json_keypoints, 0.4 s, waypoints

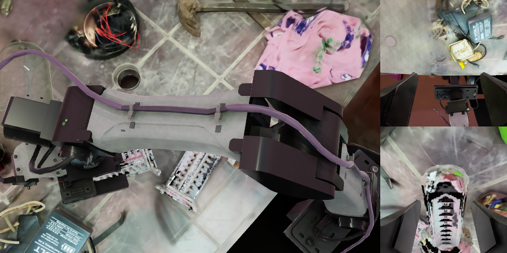R 340 9 50, 8 23 -97, 89 -46 -4, 73. L 272 269 310, 44 -1 -90, -2 -100 0, 87. Camera 149 0 764, 18 -19 -96, -71 -70 0
{"right": {"points": [330.6, -19.1, 166.0, 298.6, 30.0, 51.5, 381.0, -12.8, 47.8]}, "left": {"points": [219.1, 270.1, 417.6, 271.3, 215.6, 310.1, 273.5, 322.6, 310.1]}}

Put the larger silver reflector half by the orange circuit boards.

{"right": {"points": [332.6, -12.9, 142.2, 323.9, 24.8, 25.7, 369.2, -0.2, 25.7]}, "left": {"points": [218.9, 270.0, 417.7, 271.2, 215.5, 310.1, 273.3, 322.5, 310.2]}}
